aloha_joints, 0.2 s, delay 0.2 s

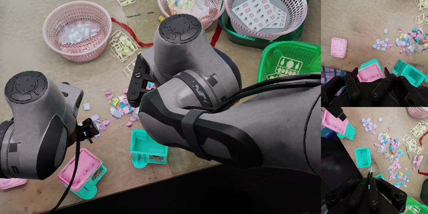R joints 2 -13 23 -148 7 137 -43, 389 -124 183, 2 0 -100, 88 -47 1, 3. L joints 3 -8 -27 -153 -5 147 -33, 389 140 132, 3 0 -100, 20 -98 0, 88. Camera 67 -2 955, 41 -12 -90, -27 -96 0
[0.049, -0.140, -0.477, -2.665, -0.081, 2.564, -0.567, 0.99, 0.043, -0.228, 0.396, -2.592, 0.123, 2.385, -0.753, 0.04]

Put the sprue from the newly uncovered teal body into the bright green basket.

[0.037, -0.097, -0.547, -2.608, -0.084, 2.519, -0.878, 1.00, -0.012, -0.309, 0.293, -2.662, 0.185, 2.365, -0.802, 0.00]
